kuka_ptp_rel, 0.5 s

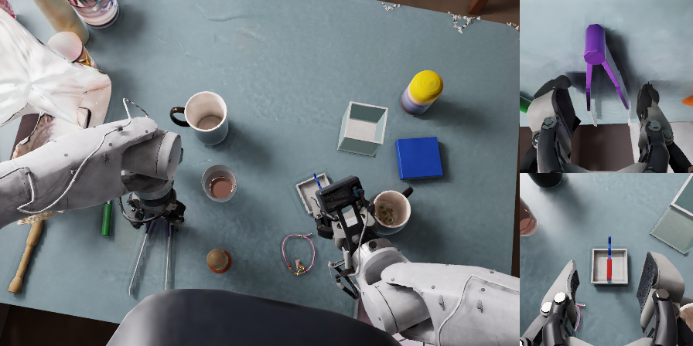R joints 8 -45 -55 -120 12 37 -27, 388 -100 119, 70 47 -54, 56 -83 -1, 63. L joints 21 -51 7 -84 -8 41 -69, 300 215 15, -33 1 -95, -4 -100 0, 63. Camera 189 -6 1039, 23 4 -97, 17 -99 0

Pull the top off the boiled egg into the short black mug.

R: PTP_REL {A1 4.18, A2 -0.25, A3 -3.12, A4 -2.68, A5 -4.09, A6 -2.91, A7 2.53}
R: GRIP(54.1)
L: PTP_REL {A1 -1.90, A2 3.63, A3 -0.44, A4 -6.96, A5 0.27, A6 2.70, A7 -0.26}
L: GRIP(65.5)
